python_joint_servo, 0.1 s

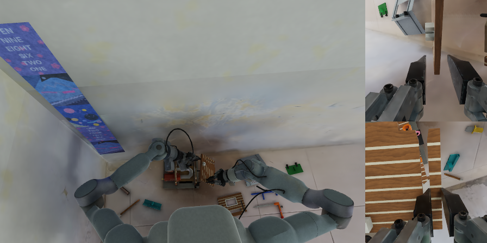R joints -26 22 -48 106 -141 13 36, 293 -112 237, -1 71 -71, -96 18 19, 13. L joints 16 -52 43 -92 42 -37 33, 413 -70 269, -1 -71 -71, 0 71 -71, 24. Camera 64 36 1572, 41 -3 -91, -8 -100 -1
right.servo_j([-0.455, 0.376, -0.830, 1.857, -2.459, 0.235, 0.630])
right.gripper.move(0.013)
left.servo_j([0.276, -0.912, 0.756, -1.599, 0.735, -0.645, 0.571])
left.gripper.move(0.024)

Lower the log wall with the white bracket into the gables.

right.servo_j([-0.451, 0.376, -0.829, 1.860, -2.458, 0.234, 0.630])
right.gripper.move(0.000)
left.servo_j([0.274, -0.912, 0.759, -1.600, 0.734, -0.643, 0.570])
left.gripper.move(0.022)
